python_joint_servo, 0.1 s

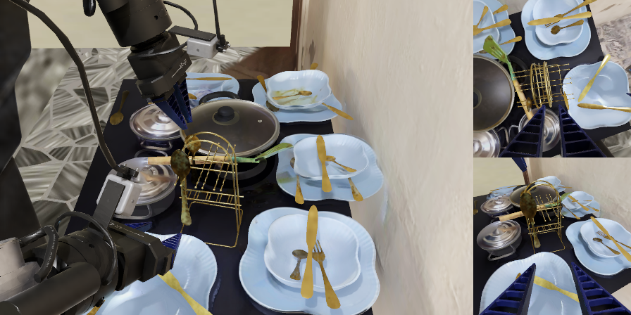R joints 10 -40 -8 -125 -93 63 -149, 309 -143 185, 40 82 -41, 90 -44 0, 51. L joints -93 51 -63 -128 76 90 9, 337 33 267, 38 -13 -92, -31 -95 0, 20. Camera 416 -605 692, 1 78 -62, 100 -1 0
right.servo_j([0.179, -0.702, -0.140, -2.180, -1.625, 1.101, -2.597])
right.gripper.move(0.051)
left.servo_j([-1.623, 0.896, -1.102, -2.229, 1.323, 1.568, 0.149])
left.gripper.move(0.020)

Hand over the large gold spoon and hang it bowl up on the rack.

right.gripper.move(0.052)
left.servo_j([-1.575, 1.048, -1.047, -2.252, 1.380, 1.500, 0.352])
left.gripper.move(0.021)
